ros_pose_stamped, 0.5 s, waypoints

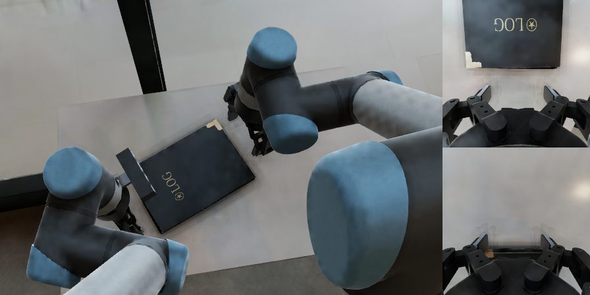R 536 -64 27, -5 13 -99, -94 -35 0, 85. L 416 193 28, 5 -13 -99, -94 -35 0, 85. Camera 100 70 1029, 38 -8 -92, -19 -98 0
right_pose: {position: {x: 0.5356, y: -0.0644, z: 0.0271}, orientation: {x: -0.820, y: 0.568, z: 0.058, w: 0.039}}
right_gripper: {position: 0.0849}
left_pose: {position: {x: 0.4160, y: 0.1934, z: 0.0284}, orientation: {x: 0.819, y: -0.570, z: 0.057, w: 0.038}}
left_gripper: {position: 0.0850}

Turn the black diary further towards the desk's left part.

right_pose: {position: {x: 0.5265, y: -0.0637, z: 0.0183}, orientation: {x: -0.817, y: 0.572, z: 0.057, w: 0.040}}
left_pose: {position: {x: 0.4271, y: 0.1916, z: 0.0181}, orientation: {x: 0.818, y: -0.571, z: 0.055, w: 0.040}}
